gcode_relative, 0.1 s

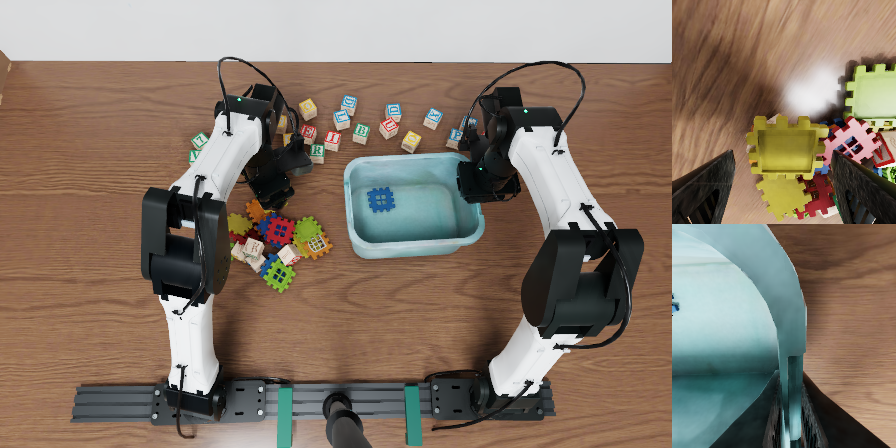R 363 -244 103, -2 1 -100, 6 -100 -1, 13. L 391 153 59, -10 -5 -99, -84 -52 11, 69. Camera 20 37 893, 35 -2 -94, -1 -100 2

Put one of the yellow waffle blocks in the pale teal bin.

T1 G91 G1 X0.0 Y0.0 Z0.0 A0.0 B0.0 C0.0 S5.7
T2 G91 G1 X0.3 Y0.1 Z0.4 A0.0 B0.0 C0.0 S69.9
